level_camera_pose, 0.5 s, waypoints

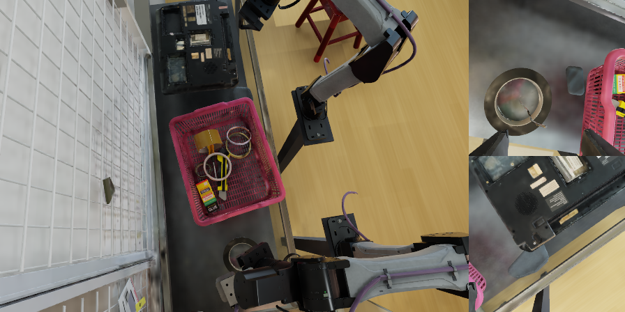R 43 618 570, -43 88 21, 46 1 89, 90. L 23 693 -71, -45 89 4, -39 -24 89, 41. Camera 928, 0 96 27, 100 0 0
R511655392457588521546501589090 L506673232455589504461476589041

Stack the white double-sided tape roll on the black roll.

R511655392457588521545501589090 L491684277434575505492486599037
